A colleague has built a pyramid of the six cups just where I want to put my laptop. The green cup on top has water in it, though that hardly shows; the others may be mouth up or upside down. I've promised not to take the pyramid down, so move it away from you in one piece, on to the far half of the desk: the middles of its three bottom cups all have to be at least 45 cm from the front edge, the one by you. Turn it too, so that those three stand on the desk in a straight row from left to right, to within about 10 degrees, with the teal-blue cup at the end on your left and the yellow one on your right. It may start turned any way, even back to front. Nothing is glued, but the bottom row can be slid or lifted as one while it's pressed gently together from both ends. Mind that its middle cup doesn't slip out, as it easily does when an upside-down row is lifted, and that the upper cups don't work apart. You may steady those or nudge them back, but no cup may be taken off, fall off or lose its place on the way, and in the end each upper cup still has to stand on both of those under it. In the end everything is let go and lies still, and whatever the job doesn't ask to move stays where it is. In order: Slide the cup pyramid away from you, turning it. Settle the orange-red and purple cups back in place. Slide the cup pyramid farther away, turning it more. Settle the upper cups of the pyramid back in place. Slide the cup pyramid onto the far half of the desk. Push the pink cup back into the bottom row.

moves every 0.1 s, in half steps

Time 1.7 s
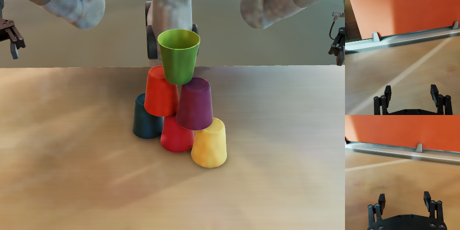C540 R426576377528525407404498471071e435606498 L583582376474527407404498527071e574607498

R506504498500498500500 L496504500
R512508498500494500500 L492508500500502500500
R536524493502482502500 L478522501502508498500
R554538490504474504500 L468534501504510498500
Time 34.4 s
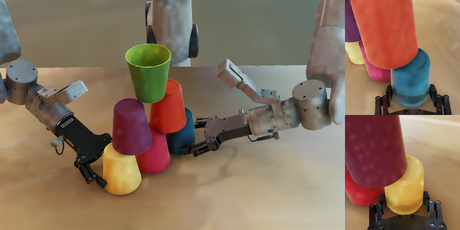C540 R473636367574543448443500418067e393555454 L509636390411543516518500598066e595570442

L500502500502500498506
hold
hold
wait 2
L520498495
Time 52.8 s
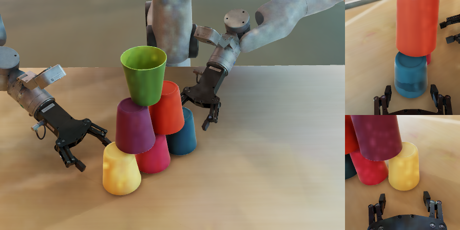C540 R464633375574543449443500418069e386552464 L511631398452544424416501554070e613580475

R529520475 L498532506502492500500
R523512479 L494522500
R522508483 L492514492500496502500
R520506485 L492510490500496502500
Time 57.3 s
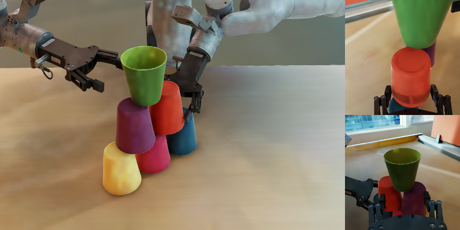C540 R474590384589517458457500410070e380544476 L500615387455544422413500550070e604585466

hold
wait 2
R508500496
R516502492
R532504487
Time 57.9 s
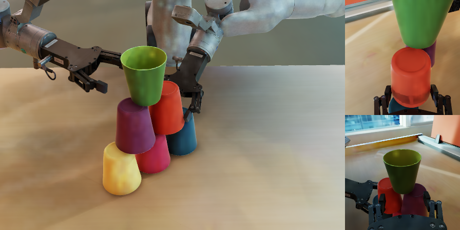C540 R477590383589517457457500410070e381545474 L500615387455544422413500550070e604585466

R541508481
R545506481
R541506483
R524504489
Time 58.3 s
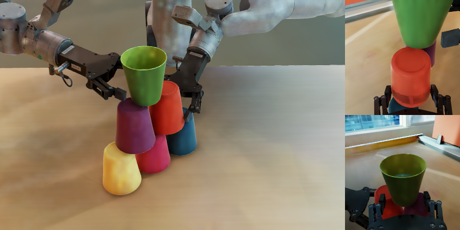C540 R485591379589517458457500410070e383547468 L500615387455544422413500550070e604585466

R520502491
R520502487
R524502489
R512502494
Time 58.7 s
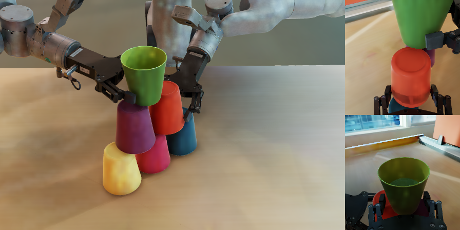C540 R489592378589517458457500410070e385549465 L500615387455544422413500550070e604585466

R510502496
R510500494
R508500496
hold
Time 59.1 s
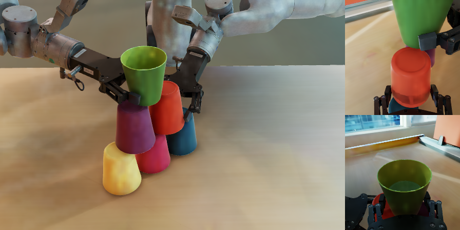C540 R490592377589517458457500410070e386549464 L500615387455544422413500550070e604585466

R500502498500500500492
R500502500500498500492
R500500500500498500494
hold
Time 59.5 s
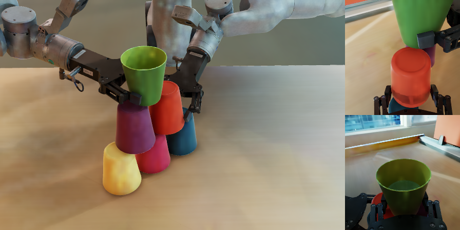C540 R490592377589517458457500410063e386549464 L500615387455544422413500550070e604585466

hold
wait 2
R500500500500500500494 L500500500500498500495
R500500500500500500494 L500500500500498500495
hold
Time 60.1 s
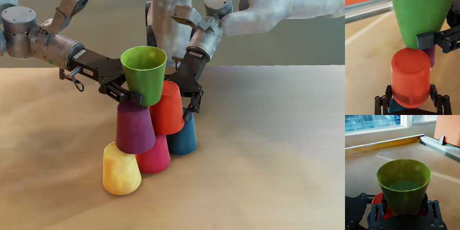C540 R490592377589517458458500409061e386549464 L499615387456544422413500549067e603586466

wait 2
R500500500500500500506
R500500500500500500490 L500502502500500498493
L500502502500500498493
L500502502500500500494
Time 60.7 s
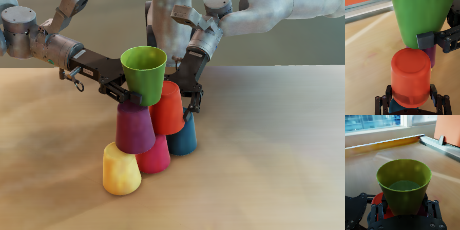C540 R490592377589517458458500409061e386549464 L500615387456544422413500549067e603586466

L500502502500500500504
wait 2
R500498500
R502498502
R502498502
R504498504
R506498506
R506500506
R504500506
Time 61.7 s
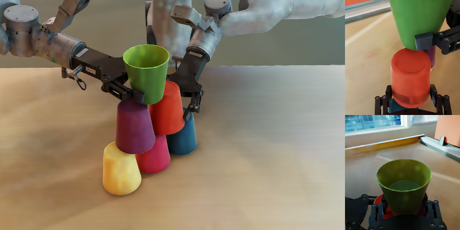C540 R491591377589517458458500409061e386549464 L500615387456544421413500549067e603586466

R502502504
R502506504
R500506502
R500504502
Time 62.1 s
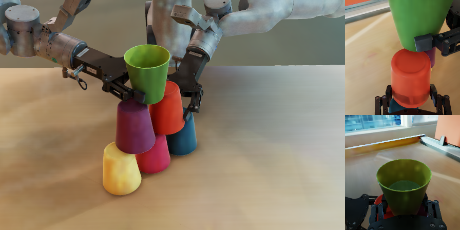C540 R491592378589517458458500409061e386549464 L500615387456544421413500549067e603586466

hold
hold
R500502500500500500514 L500500500500500500514
R500500500500500500511 L500500500500500500505
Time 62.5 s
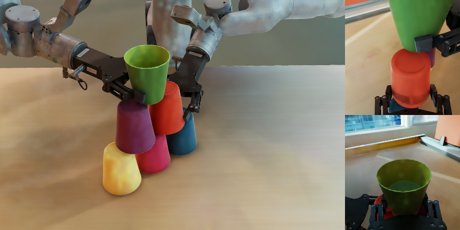C540 R491592378589517458458500409062e386549464 L500615387456544422413500549067e603586466

R500500500500500500509
L502496496
L502496496
L502496496
L502496496
R488500506 L504496502
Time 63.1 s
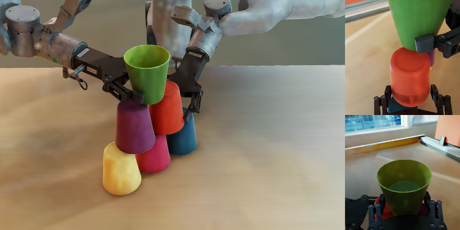C540 R492592378589517458458500409070e386549464 L499615387456544422413500549070e603586466

R476498511 L506496508
R461498519 L511492518
R453498523 L513490526
R441512524504504504500 L519490533
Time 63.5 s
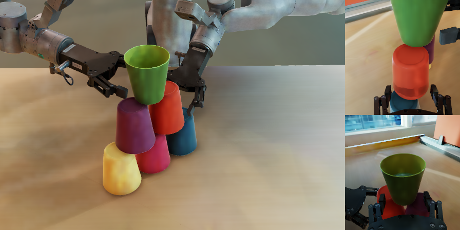C540 R483591381589518458457499410070e383547470 L502614391456544422413500549070e606584468

R435524522506506508500 L521490541
R455520517504506508500 L517494531
R464534507504506508500 L513502532
R462552503506504508500 L517508535
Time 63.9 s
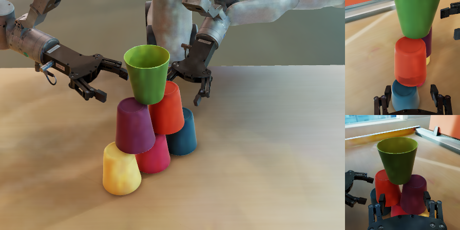C540 R474597384586524455454500411070e381544475 L506613397456543421413500549070e610582472

R462554499506506508500 L517512533
R468556493506506508500 L525522523
R472564489506506510500 L533530517
R478564489504506510500 L535534517
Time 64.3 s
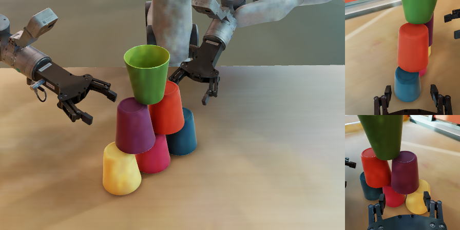C540 R467609382582531452450500413070e381546474 L511616401456543421413500549070e615579477

R484564484504506508500e508528490 L520540511
R487568480506506508500e512534486 L506546506
R489564482506506508500 L500544504e492516514
R495564480506506510500 L496544500e488520512
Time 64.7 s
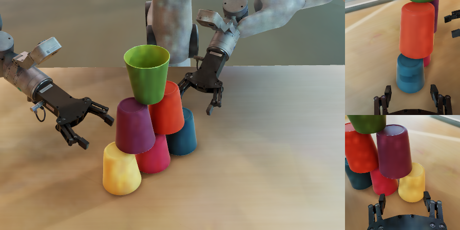C540 R465620379579536451447500415070e383551471 L513624402456544422413501549070e615579479

R499566472506506510500 L494548494
R503550482504504506500 L496536494
R507540482504504504500 L492532494
R511538480504504504500 L490530488
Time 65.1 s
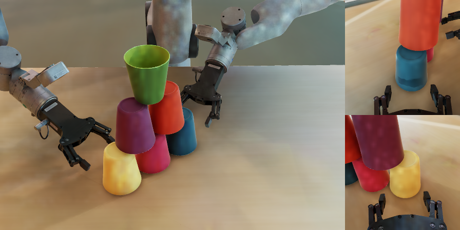C540 R466631373575542449443500418070e387556466 L512632400456544421413500549070e612583480

R513532482 L488526490
R514522484 L488518486
R516516486 L485512482
R516510490 L488508484
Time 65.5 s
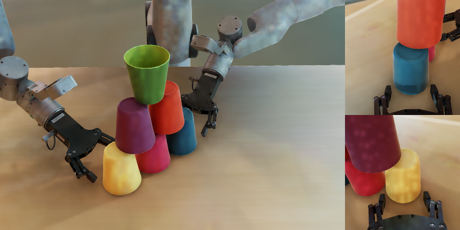C540 R469635370574543449443500418070e390559462 L510636397456544422413500549070e610585478

R512506492 L490504486
R510504492 L492500488
R512502492 L492498486
R512502490 L492500486
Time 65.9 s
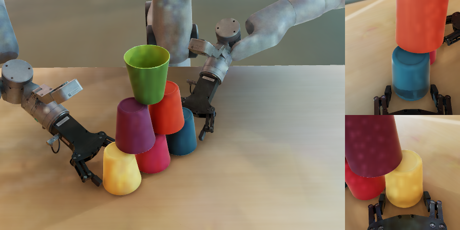C540 R471636369574543449443500418070e391560461 L509636395456544422413500549070e608586477

R506500492 L494500492
R506498492 L494498492
R508498492 L494498490
R506498494 L496498492
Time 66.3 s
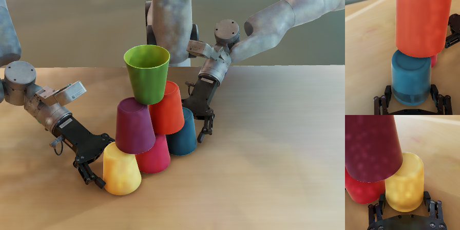C540 R473636368574543449443500418070e392561460 L508636393456544422413500549070e607587476

R502498496
R500498496
R500498496
R500498496
R500498496
R500498498
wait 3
R500498500
L498500500
R500498500500500502492 L498500500500502500492
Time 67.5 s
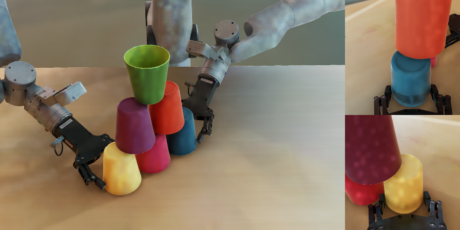C540 R473636367574543449443500418069e392561459 L507636393456544422413500549069e607587475

R500498500500500502492 L500500500500502500492
R500498500500500500494 L502500500500500500494
hold
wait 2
R500500502500500500490 L502500500500500500490
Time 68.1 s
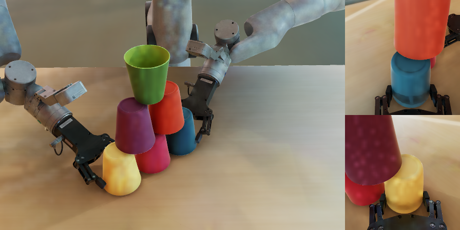C540 R473636367574544449443500418067e392561459 L507636393455544422413500550067e607587475

hold
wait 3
L498500502
R500500504
R506502508 L496500500
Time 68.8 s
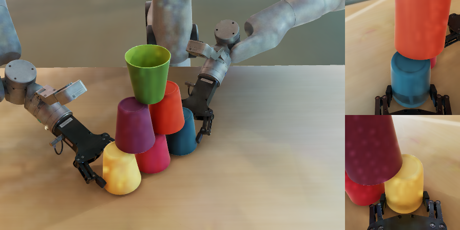C540 R473636368574543448443500418066e392561459 L507636393455544422413500550066e607587475

R510504510500498500490 L494498500
R516506514502494498490 L492496500498500502490
R518506513502494498490 L490494498
R516506514 L492496498498502502490
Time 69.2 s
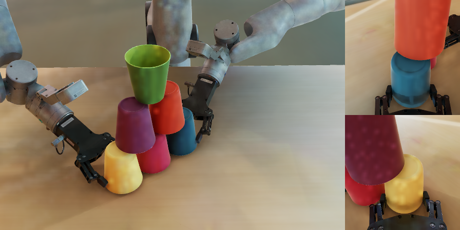C540 R473636368574543449443500418066e392561459 L507636393456543422413500549066e607587475

R516506512502498498490 L492496496
R516506510502502498490 L498496488500508502490
R516504508502506498490 L502496484500512502490
R518504505504508498490 L507496476498512500490
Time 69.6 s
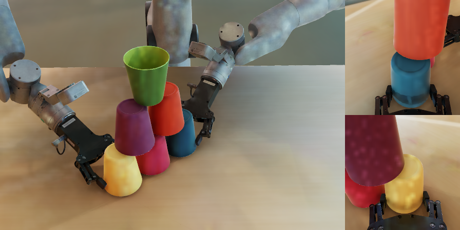C540 R473636367571543445439500421066e392561460 L507636391451543425416499555066e608585474

R518504505504508498490 L509496470498514500490
R518502505502508498490 L511496468498514500490
R518502505502508498490 L513496466498512500490
R520502505502510498490 L511496466500512500490
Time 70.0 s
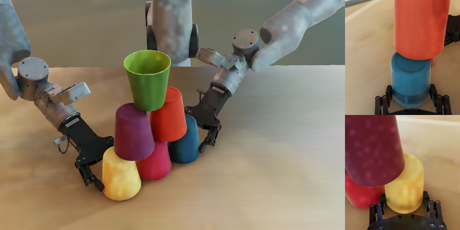C540 R473636364566543438431500427066e392562460 L509636386443543430422499563066e610582471

R520502503502510498490 L511496466500514500490
R520502503502510498490 L511496468498514500490
R522502503502510498490 L511498468498514500490
R522502503502510498490 L509498468498514500490
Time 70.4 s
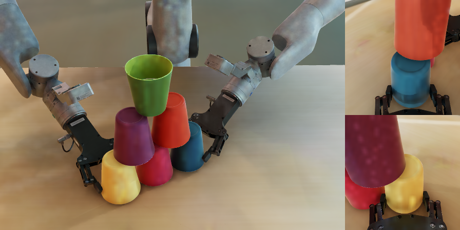C540 R473636362558543431424499435066e392563460 L511636380436543437429499571066e611579468

R522502503502508498490 L509498466498512500490
R522502503502508498490 L509498468498512500490
R522502501502510498490 L505498468500514500490
R522500499502510498490 L505498468500516500490
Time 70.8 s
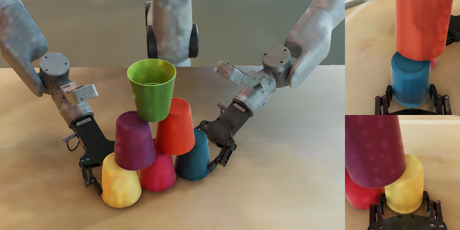C540 R474636361551543426418499443066e393565460 L514636374430543443437499577066e611577465

R520500499502510498490e510520504 L503498468500514500490e485506482
R520500499502510498490e510522504 L503498470498514500490e483508482
R520502501502512496490 L501498470498514502490
R522500499502512496490 L501498468500514500490
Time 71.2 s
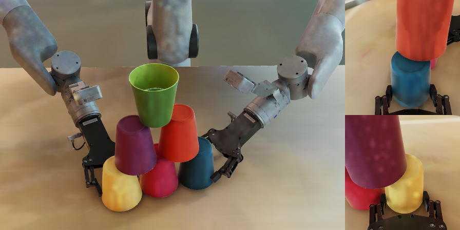C540 R475636359544543421412500452066e395568460 L516636368425543450445500583066e608577460

R522500499502510498490 L501498468500514500490
R522500497500510498490 L499498470498514500490
R520500497500510498490 L499498470498514500490
R520500497502510498490 L497498470500516500490
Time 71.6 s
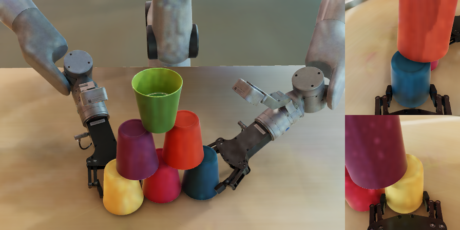C540 R476636357536543417408500460066e398570459 L518636362420543458453500588066e603577454

R520500497502512498490 L497498470500516500490
R522500495500512498490 L497498470498514500490
R520500497500510498490 L497498470498514500490
R516500500 L493500482500510500490
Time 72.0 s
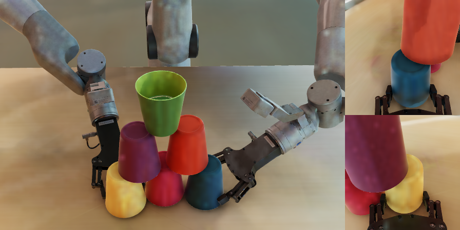C540 R478636356528543414405500469066e401573457 L519636356417543465462500592066e597576447

R514500500502504498490 L492498484500508500490
R514500498502506498490 L494500486500510502490
R514500498 L494500488500508500490
R510500500500502500490 L494500492
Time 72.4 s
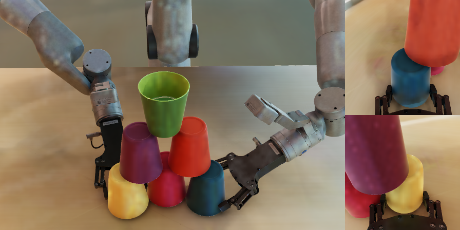C540 R479636355526543414404501472066e402574456 L519636353415543469465500594066e592575443

R508502500 L492498498498504500490
R502502498500502500490 L496500500
R496502498 L498502500
R494502498 L498502500502500500490
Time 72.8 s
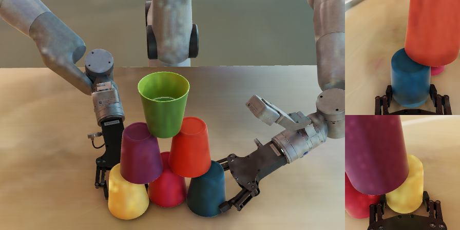C540 R479636355525543413404501473066e403575456 L520636353415543470467500594066e591575442

R490502496500502502490 L502502500
R486502496 L504502500
R490500496
R494500498
